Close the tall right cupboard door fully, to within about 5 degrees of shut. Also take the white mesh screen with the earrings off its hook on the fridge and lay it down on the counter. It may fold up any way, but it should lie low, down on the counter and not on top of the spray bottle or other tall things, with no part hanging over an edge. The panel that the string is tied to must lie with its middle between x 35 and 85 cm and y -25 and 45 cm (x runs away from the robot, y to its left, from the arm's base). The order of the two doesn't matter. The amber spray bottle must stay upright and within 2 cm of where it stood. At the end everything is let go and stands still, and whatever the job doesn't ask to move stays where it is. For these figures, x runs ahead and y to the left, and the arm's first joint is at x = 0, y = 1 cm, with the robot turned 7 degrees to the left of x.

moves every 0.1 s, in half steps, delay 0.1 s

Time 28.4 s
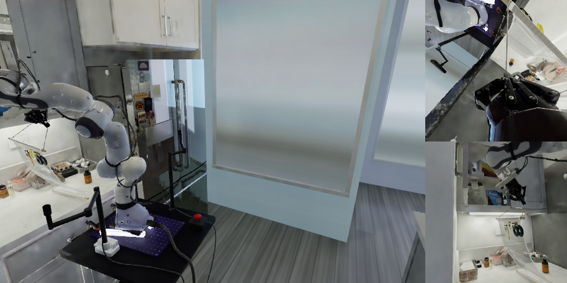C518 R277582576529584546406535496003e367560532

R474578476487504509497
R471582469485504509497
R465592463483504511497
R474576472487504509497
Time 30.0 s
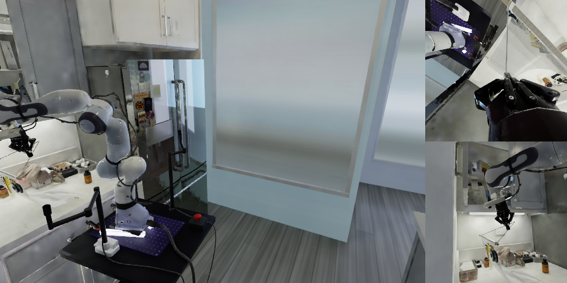C518 R257619559516597520403519485003e365558540

R475582464486506505497
R471586461486506505497
R466596455484506505497
R477582462488506503497
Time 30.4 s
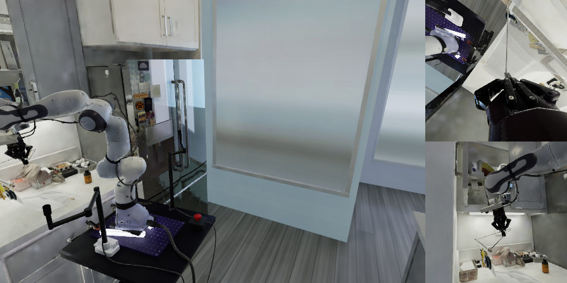C518 R252629554513598513403515483003e363558544

R482588470486504503497
R482594480486504503497
R487584485490504503497
R503584506490504501497e493498530
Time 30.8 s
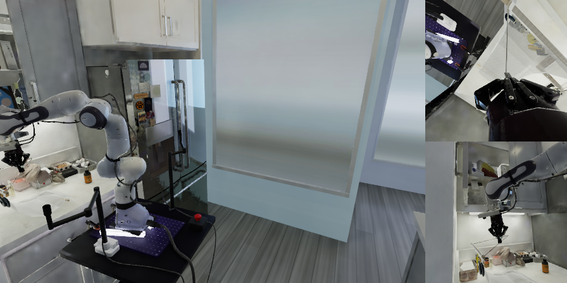C518 R247638551510599505402511482003e360557551

R516580527490504501497
R532572553494504499497
R545566566
R554554575
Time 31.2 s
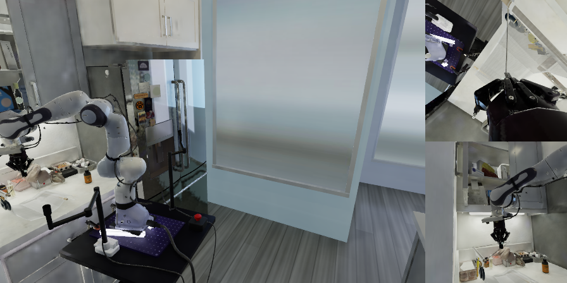C518 R247646557509600497402509483003e359557556

R558550577508500499497
R560550577510500499497
R562550578510502499497
R552544553508502499497
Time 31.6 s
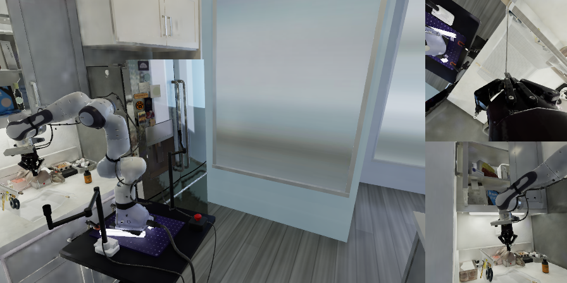C518 R252651569510599496402509482003e361557552

R554548551508502501497
R556554553506502501497
R561560561506502499497
R554552547506502499497
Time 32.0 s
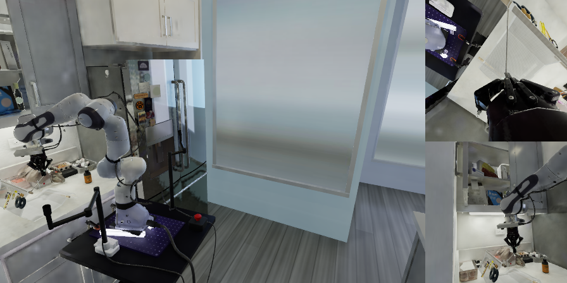C518 R257656578509600497402509482003e362557550

R554554549506502499497
R556558551506502499497
R561566561506502499497
R556556549506502499497
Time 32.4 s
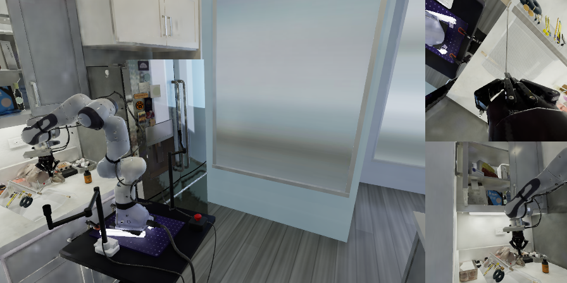C518 R261661587509600497402508482003e362556550

R556562551506502497497
R556568551506502497497
R559578557506500497497
R553566543504500496497
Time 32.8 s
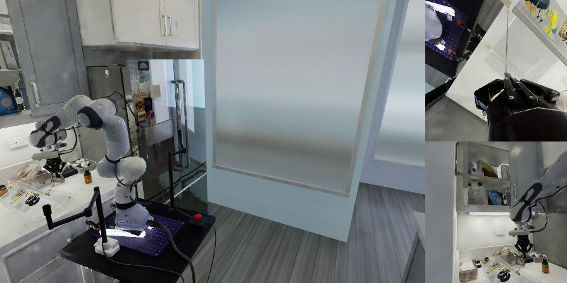C518 R266668595508600498402507483003e362556551

R551574540
R549582538
R551594542503498494497
R544582528
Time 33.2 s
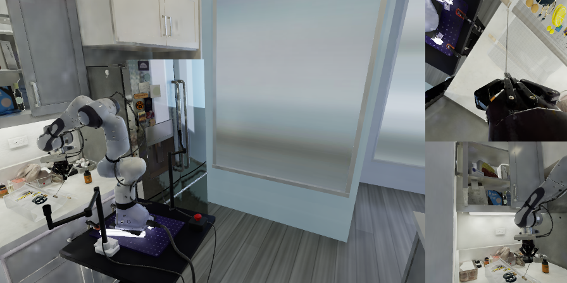C518 R270675603508600499402507484003e361556556

R536588519
R531586511
R530588505500502498497
R526580498
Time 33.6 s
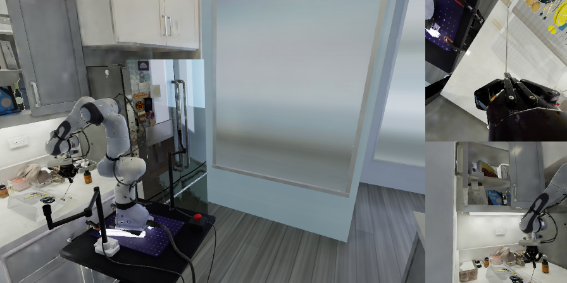C518 R274684610508600499402508482003e360556566

R523574488
R520566482498502498497
R516558477
R516554477
